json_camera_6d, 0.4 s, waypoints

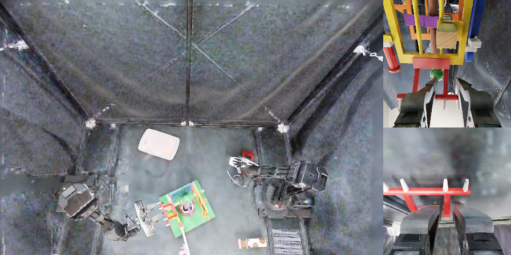R 293 174 1280, 16 -13 98, -95 -29 12, 8. L -123 352 987, 86 -51 -1, -46 -78 41, 30. Camera 1249, 3 -44 -90
{"right": {"position": [0.293, 0.174, 1.280], "rotation": [-0.268, 0.948, 0.171, -0.949, -0.291, 0.121], "gripper": 0.008}, "left": {"position": [-0.123, 0.352, 0.987], "rotation": [0.223, 0.350, 0.910, -0.462, -0.784, 0.415], "gripper": 0.030}}

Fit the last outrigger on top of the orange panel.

{"right": {"position": [0.286, 0.150, 1.235], "rotation": [-0.427, 0.878, 0.216, -0.884, -0.455, 0.103], "gripper": 0.000}, "left": {"position": [-0.174, 0.358, 0.977], "rotation": [0.191, 0.381, 0.905, -0.520, -0.742, 0.422], "gripper": 0.030}}
